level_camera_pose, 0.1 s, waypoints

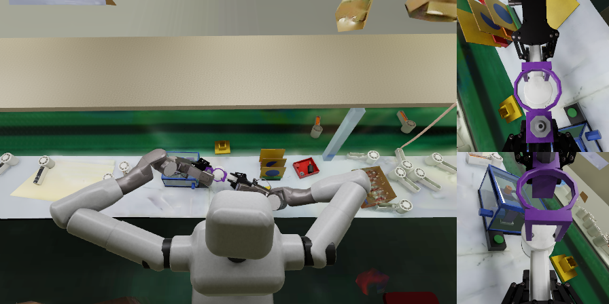R 13 1113 533, -75 31 58, 37 -53 76, 26. L -96 1023 528, 54 80 28, -39 53 -75, 30. Camera 1234, 0 85 52, 100 0 0
R503778383425531558537447576026 L476756382554580528461553425030

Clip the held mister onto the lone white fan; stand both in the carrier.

R499776384425531559538447576000 L476756382554579528461553425000
